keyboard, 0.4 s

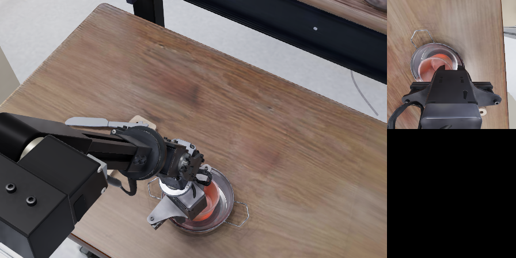R -12 592 253, 9 99 8, -72 12 -68, 21. Camera 635, 0 84 54, 100 0 0

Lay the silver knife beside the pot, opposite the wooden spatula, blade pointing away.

> a2 r18 s1
